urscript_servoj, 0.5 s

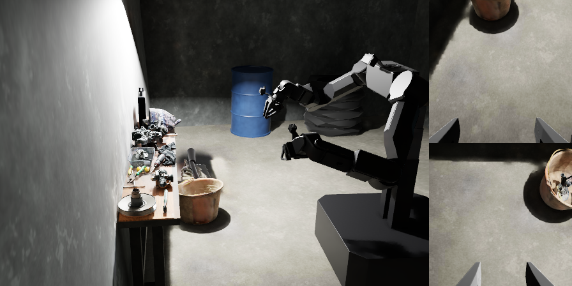R joints -43 40 44 -111 -39 -44 86, 600 -238 178, 57 2 -82, 6 -100 1, 32. L joints 30 -31 -19 87 56 -53 -67, 574 156 115, 29 -69 -67, -94 -34 -5, 56. Torso joints 200. Base. Camera 995 1831 796, -6 -94 -34, -100 7 0
servoj([-0.7582, 0.7050, 0.7656, -1.9443, -0.6722, -0.7595, 1.4988]) # right
rq_move(173) # right
servoj([0.5278, -0.5379, -0.3230, 1.5165, 0.9769, -0.9260, -1.1687]) # left
rq_move(113) # left
set_torso([0.200])
set_base([0.000, 0.000, 0.0000])

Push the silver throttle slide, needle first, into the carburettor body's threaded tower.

servoj([-0.8198, 0.7416, 0.8588, -1.9569, -0.7549, -0.8267, 1.4319]) # right
rq_move(171) # right
servoj([0.7267, -0.5701, -0.5374, 1.4106, 1.2178, -1.0573, -1.2451]) # left
rq_move(135) # left
set_base([0.000, 0.000, -0.0001])
